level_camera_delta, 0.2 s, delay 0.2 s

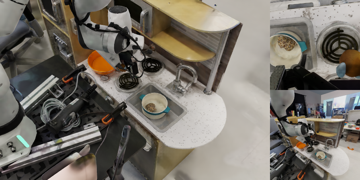R -39 945 884, 6 100 1, -61 4 79, 88. Camera 1136, 0 77 64, 100 0 0

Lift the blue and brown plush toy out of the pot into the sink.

R496491494502502504500
